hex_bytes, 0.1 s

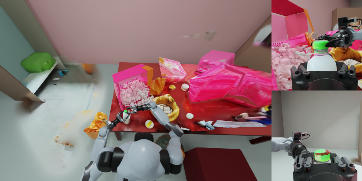R -83 1047 545, -98 3 -21, -21 0 98, 42. L -79 1099 546, 71 6 70, 70 0 -71, 77. Camera 1294, 2 78 62, 100 -2 0

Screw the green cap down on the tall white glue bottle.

8048077FD7CC8028049C380080080080080080034E
